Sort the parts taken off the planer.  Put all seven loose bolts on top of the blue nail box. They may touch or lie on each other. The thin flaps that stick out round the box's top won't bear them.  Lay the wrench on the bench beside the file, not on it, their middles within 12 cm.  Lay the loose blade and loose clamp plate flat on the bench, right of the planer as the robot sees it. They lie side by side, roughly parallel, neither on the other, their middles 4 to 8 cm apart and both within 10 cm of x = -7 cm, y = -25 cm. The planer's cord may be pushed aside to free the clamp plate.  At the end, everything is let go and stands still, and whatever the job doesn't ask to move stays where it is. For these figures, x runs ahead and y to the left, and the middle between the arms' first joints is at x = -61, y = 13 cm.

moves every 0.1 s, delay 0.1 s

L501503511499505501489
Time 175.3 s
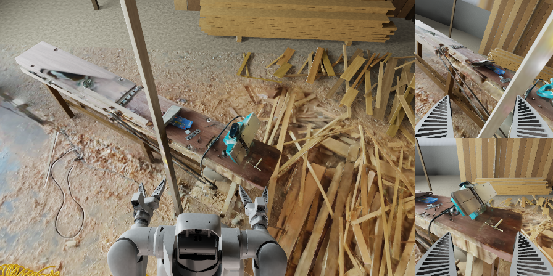C556 R564797375504539592600500495119e537743216 L436796382504535593594468508119e441748221

L502506522499510502489
L502504532500516501483e446549531
L498505536501519501489e435548540
L499505538501520502483
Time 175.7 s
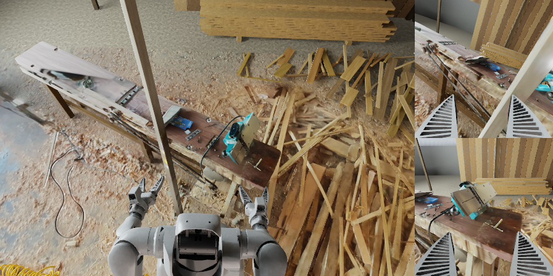C556 R564797375504539592600500495119e537743216 L435800393524537590595470487092e424762234

L499505538501519501489
L500505538500519502484
L501506538499519503489
L504506537499519503483
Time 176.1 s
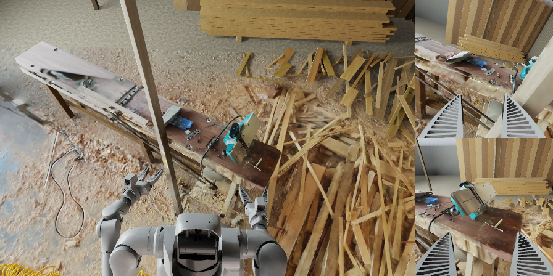C556 R564797375504539592600500495119e537743216 L436803405544539581589471466071e405771253

L506506537499518503489
L512507535498516504484
L512507534498514505489
L513506532498513506483
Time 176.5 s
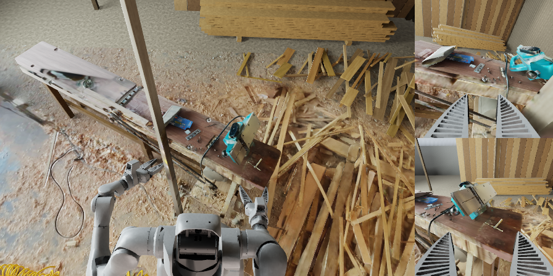C556 R564797375504539592600500495119e537743216 L443808419561544566579473445044e388769280

L513505532498512506489
L515504531499511506495
L516504531499510507500
L517502532501509507500
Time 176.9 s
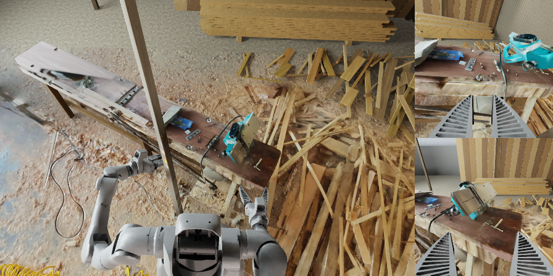C556 R564797375504539592600500495119e537743216 L451812428567550555572476435035e384766298

L517501532501507507500
L519501531502506507500
L520500530502505508500
L520500530502504508500
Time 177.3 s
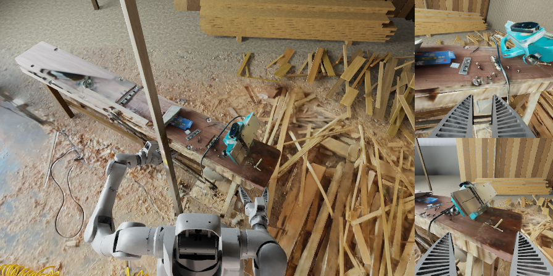C556 R564797375504539592600500495119e537743216 L461815438567557549567484427035e385763316

L520501530502503508500
L521502529503502508500
L522502528503502508500
L514500518502501504500
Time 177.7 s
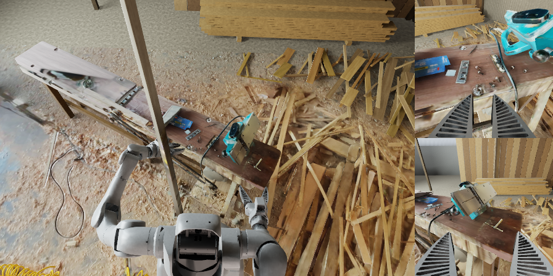C556 R564797375504539592600500495119e537743216 L471818448562563548565494424035e390761329

L510499517502500503500
L510506516502500504500
L512505515501500503500
L508502513501500502500
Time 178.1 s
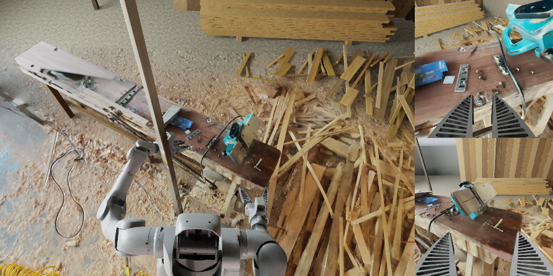C556 R564797375504539592600500495119e537743216 L475820452559564548565498424035e393761335

L505503510
L503505509
L503506507
L503504507501500501500
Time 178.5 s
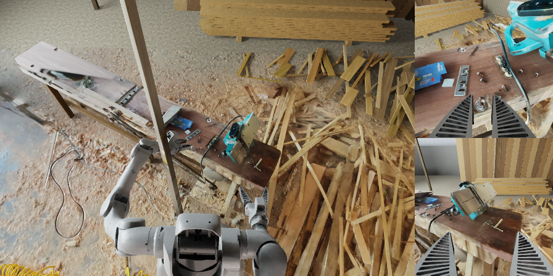C556 R564797375504539592600500495119e537743216 L477822455559565548565498424035e396761338

L502504506
L502503505
L502503505
L502503505
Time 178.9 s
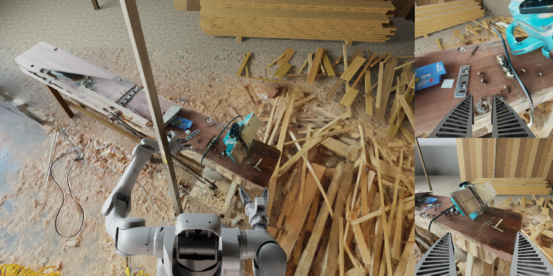C556 R564797375504539592600500495119e537743216 L478824457559565548564499424035e397761339

L501502504
L500501503
L500500502
hold
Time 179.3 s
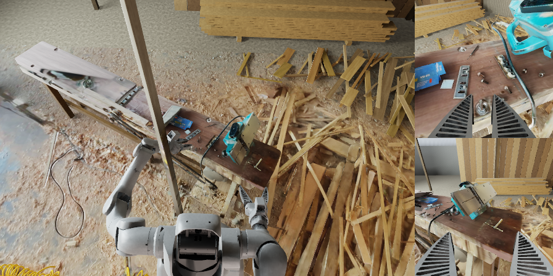C556 R564797375504539592600500495119e537743216 L478825457559565549565499424035e397760340

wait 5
Le492488504
Le484475507
L492497504e481468509
L489495506e483466510
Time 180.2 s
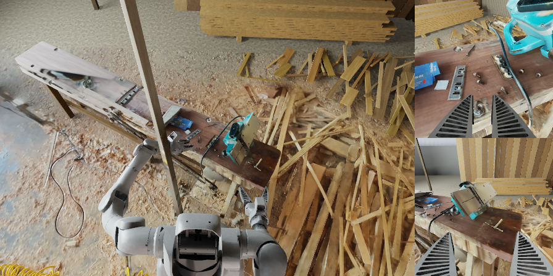C556 R564797375504539592600500495119e537743216 L480826456559565548564498423035e393752343

L491494506e486465511
L491493507e488464512
L490491509e491463512
L490489510e493463513
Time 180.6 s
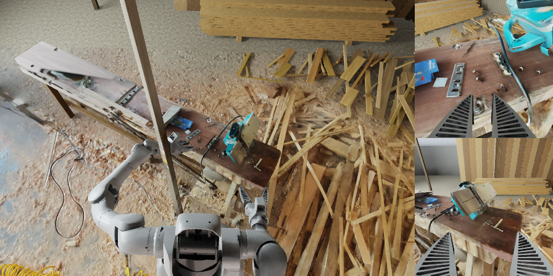C556 R564797375504539592600500495119e537743216 L480828455559566547564498423035e390741347

L492488511e496463514
L493486512503499501500e499463514
L494483513503499500500e502463515
L496482513503499500500e502472511
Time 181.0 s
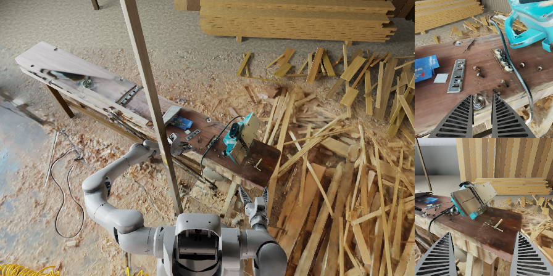C556 R564797375504539592600500495119e537743216 L479829454558567546564498423035e389729352

L497481514503499500500
L499490507
hold
hold
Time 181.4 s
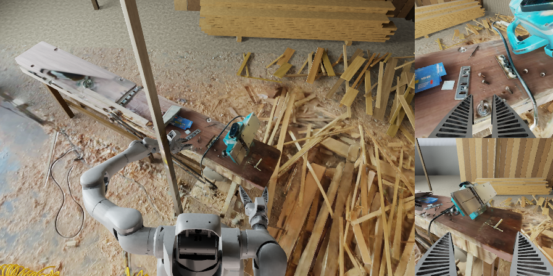C556 R564797375504539592600500495119e537743216 L478824458558565549564501423035e390724354

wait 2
L502502499500500499494
L502504501500500499494
L503506501
L503507500
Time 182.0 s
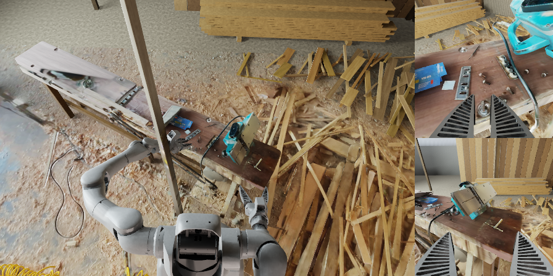C556 R564797375504539592600500495119e537743216 L478825459558565549565500424029e390724355

L504507500
L503507500
L503506500
L502505499
